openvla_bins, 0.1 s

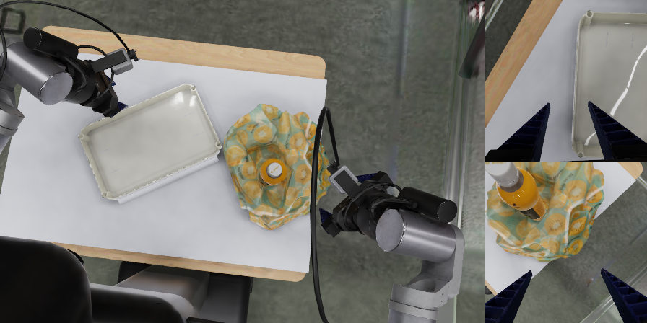R 215 73 904, -28 -21 94, 75 -66 8, 103. L -293 -159 959, 28 -3 96, 49 87 -12, 60. Camera 1033, 0 -14 -99

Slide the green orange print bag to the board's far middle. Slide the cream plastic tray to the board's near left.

130 130 132 128 129 126 255 130 129 130 127 126 132 141
